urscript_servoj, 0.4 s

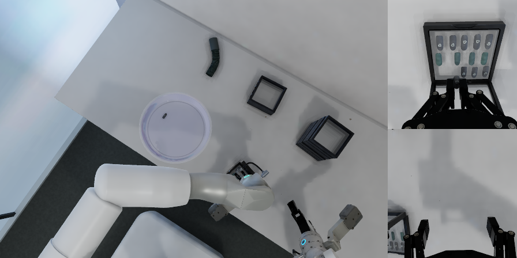R joints 52 54 -54 -105 143 27 -73, 469 -225 98, 36 12 -93, -30 -92 -24, 72. L joints -93 -1 113 -60 17 -40 -59, 473 -51 43, 12 -3 -99, 28 96 1, 6. Camera 397 95 1158, 11 7 -99, 53 -85 0
servoj([0.9025, 0.9376, -0.9413, -1.8318, 2.4929, 0.4725, -1.2705]) # right
rq_move(0) # right
servoj([-1.6166, -0.0156, 1.9784, -1.0534, 0.3039, -0.7014, -1.0255]) # left
rq_move(232) # left

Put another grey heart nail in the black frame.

servoj([-1.5925, -0.0419, 1.9821, -1.0075, 0.3212, -0.7102, -1.0060]) # left
rq_move(241) # left
